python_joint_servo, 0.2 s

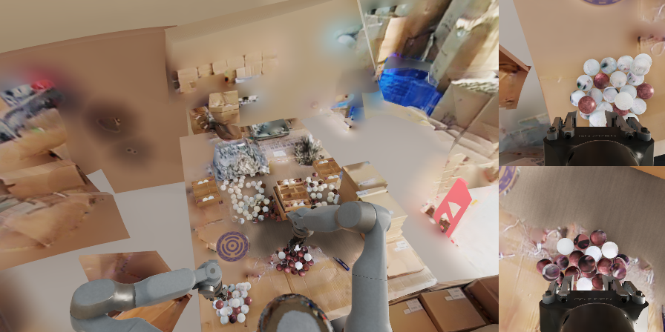R joints -130 -79 49 87 145 -38 2, 494 -188 119, 0 0 -100, 44 -90 0, 47. L joints 148 27 -83 -127 -154 23 -61, 289 211 121, 2 -2 -100, -9 -100 1, 46. Camera -51 68 1310, 70 -4 -71, -8 -100 -2
right.servo_j([-2.262, -1.373, 0.850, 1.523, 2.528, -0.660, 0.034])
right.gripper.move(0.047)
left.servo_j([2.582, 0.476, -1.440, -2.223, -2.679, 0.408, -1.071])
left.gripper.move(0.046)

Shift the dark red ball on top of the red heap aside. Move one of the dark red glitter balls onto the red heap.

right.servo_j([-2.272, -1.378, 0.852, 1.514, 2.530, -0.659, 0.035])
right.gripper.move(0.046)
left.servo_j([2.587, 0.502, -1.438, -2.209, -2.697, 0.403, -1.087])
